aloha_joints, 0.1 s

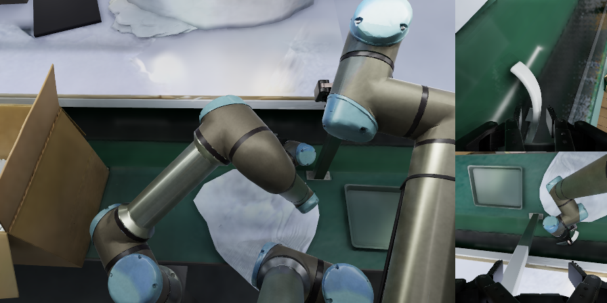R joints 72 -121 107 -99 -93 -20, 379 -240 606, 34 -16 -93, 0 99 -17, 87. L joints 36 -29 94 -154 -41 -6, 640 -75 34, 61 46 -65, 47 46 76, 37. Camera -111 -10 1167, 52 6 -85, 5 -100 -4
[0.625, -0.509, 1.645, -2.691, -0.722, -0.105, 0.42, 1.249, -2.104, 1.873, -1.735, -1.623, -0.348, 0.99]

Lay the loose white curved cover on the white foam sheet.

[0.642, -0.489, 1.630, -2.716, -0.721, -0.079, 0.43, 1.249, -2.104, 1.873, -1.735, -1.623, -0.348, 0.99]
